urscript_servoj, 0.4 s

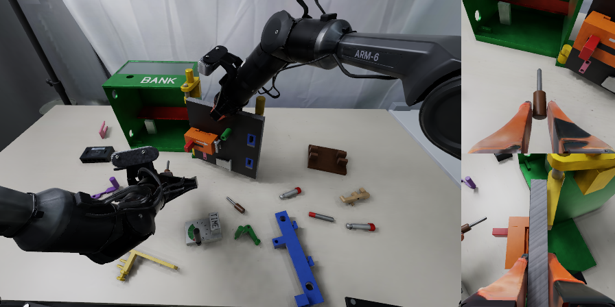R joints 28 115 -100 27 53 -46, 409 18 205, 27 54 -80, 90 -44 1, 16. L joints -50 96 -28 -81 -44 24, 295 140 99, 83 5 -55, 13 -99 11, 13. Camera -14 -12 481, 72 0 -70, 0 -100 0
servoj([0.4891, 2.0058, -1.7408, 0.4646, 0.9295, -0.8061]) # right
rq_move(214) # right
servoj([-0.8693, 1.6680, -0.4908, -1.4175, -0.7676, 0.4237]) # left
rq_move(222) # left

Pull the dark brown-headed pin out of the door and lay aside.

servoj([0.4940, 2.0066, -1.7419, 0.4658, 0.9266, -0.8053]) # right
rq_move(255) # right
servoj([-0.8684, 1.9641, -0.5317, -1.4853, -0.9618, 0.2137]) # left
rq_move(255) # left
